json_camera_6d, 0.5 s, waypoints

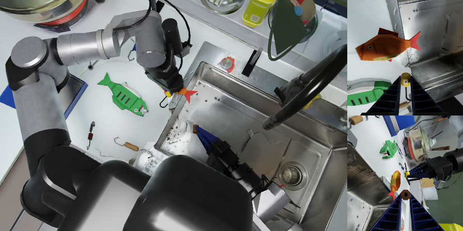R 71 45 907, -67 -67 31, 8 -48 -88, 17. L -12 -76 949, 19 34 92, 77 53 -35, 20. Camera 1203, 0 -19 -98
{"right": {"position": [0.071, 0.045, 0.907], "rotation": [-0.735, 0.567, -0.372, 0.075, -0.477, -0.876], "gripper": 0.017}, "left": {"position": [-0.012, -0.076, 0.949], "rotation": [0.611, -0.776, 0.159, 0.769, 0.533, -0.352], "gripper": 0.020}}

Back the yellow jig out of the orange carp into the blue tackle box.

{"right": {"position": [0.063, 0.035, 0.911], "rotation": [-0.737, 0.566, -0.370, 0.070, -0.480, -0.875], "gripper": 0.000}, "left": {"position": [0.022, -0.006, 0.931], "rotation": [0.077, -0.913, 0.401, 0.964, -0.034, -0.264], "gripper": 0.000}}
